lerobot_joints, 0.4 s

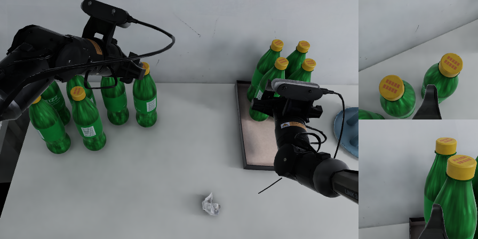R joints 12 93 -37 30 -44 -18, 437 -284 206, 97 -16 -20, -16 -99 0, 55. L joints -27 100 -95 0 45 -1, 435 62 283, 62 -33 -71, -48 -88 0, 52. Camera 2 -8 721, 56 -6 -83, -4 -100 5
{"right_j1.pos": 12.2, "right_j2.pos": 93.0, "right_j3.pos": -37.0, "right_j4.pos": 30.4, "right_j5.pos": -43.8, "right_j6.pos": -18.4, "right_grip.pos": 53, "left_j1.pos": -27.5, "left_j2.pos": 99.7, "left_j3.pos": -95.4, "left_j4.pos": 0.4, "left_j5.pos": 45.2, "left_j6.pos": -0.9, "left_grip.pos": 51}

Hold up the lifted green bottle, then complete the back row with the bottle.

{"right_j1.pos": 11.1, "right_j2.pos": 95.4, "right_j3.pos": -38.8, "right_j4.pos": 28.4, "right_j5.pos": -44.0, "right_j6.pos": -16.9, "right_grip.pos": 52, "left_j1.pos": -27.5, "left_j2.pos": 99.9, "left_j3.pos": -95.4, "left_j4.pos": 0.4, "left_j5.pos": 45.5, "left_j6.pos": -0.9, "left_grip.pos": 51}
